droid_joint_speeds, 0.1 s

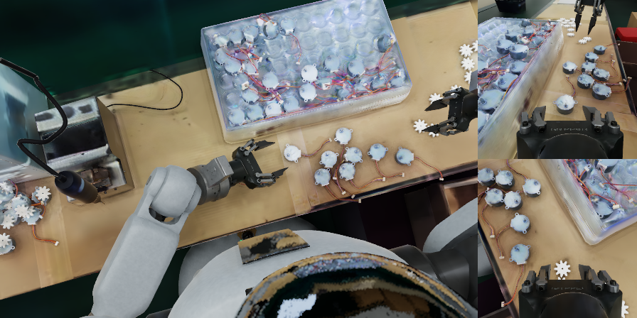R joints -110 -35 2 103 59 14 -17, 263 -459 49, 14 28 -95, 89 -46 0, 48. L joints 80 -66 1 -113 11 28 45, 268 -106 45, 17 -80 -57, -98 -21 0, 64. Camera 97 34 1014, 19 -5 -98, -25 -97 0

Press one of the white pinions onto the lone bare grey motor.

[0.05, 0.09, 0.00, -0.01, -0.09, -0.07, -0.03, 0.52, 0.00, 0.00, 0.00, 0.00, 0.00, 0.00, 0.00, 0.39]
